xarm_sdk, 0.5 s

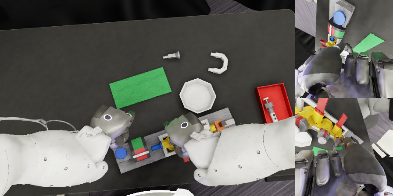R 321 -85 110, -9 -1 -100, -99 -13 9, 26, tips -48 -81 198, -46 -115 197, -28 -76 99, -8 -78 92, 10 -84 81. L 365 50 128, -3 -17 -98, 98 -20 0, 0, tips -36 96 191, -36 101 191, -19 77 101, 2 79 94, 19 86 84. Camera 241 7 956, 25 -2 -97, -10 -100 0
right.set_servo_cartesian([320.7, -84.8, 110.3, 174.7, -0.1, -82.5])
right.set_gripper_position(230)
right.move_thumb(-48.4, -81.0, 198.1)
right.move_index(-46.1, -114.5, 196.9)
right.move_middle(-27.8, -76.2, 99.2)
right.move_ring(-7.8, -78.0, 92.4)
right.move_little(10.2, -84.1, 81.3)
left.set_servo_cartesian([365.5, 49.8, 127.7, 179.9, 10.0, 78.5])
left.set_gripper_position(0)
left.move_thumb(-35.7, 96.2, 190.6)
left.move_index(-36.3, 101.4, 191.4)
left.move_middle(-18.6, 77.5, 101.1)
left.move_ring(1.5, 79.4, 94.4)
left.move_little(19.5, 85.8, 83.7)

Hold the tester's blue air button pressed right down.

right.set_servo_cartesian([321.2, -84.9, 120.4, 174.7, -0.1, -82.4])
right.set_gripper_position(355)
right.move_thumb(-50.9, -75.2, 200.1)
right.move_index(-47.7, -118.9, 198.1)
left.set_servo_cartesian([365.8, 49.6, 128.0, 179.9, 10.0, 78.4])
left.move_thumb(-35.7, 96.1, 190.6)
left.move_index(-36.3, 101.3, 191.3)
